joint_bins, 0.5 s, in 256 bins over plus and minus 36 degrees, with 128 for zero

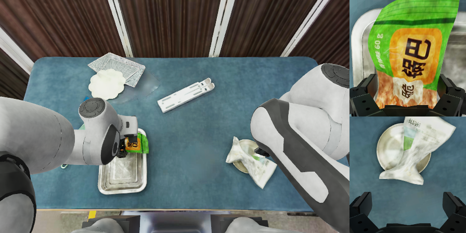R joints -4 -34 -4 -164 4 125 49, 309 -274 206, -6 11 -99, -97 24 8, 85. L joints 6 3 -14 -164 -5 167 37, 345 201 34, -1 -4 -100, -99 -10 2, 71. Camera 108 -7 852, 40 1 -92, -1 -100 -1

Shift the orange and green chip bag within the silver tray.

124 148 120 119 137 150 130 207 128 129 128 128 128 129 129 255
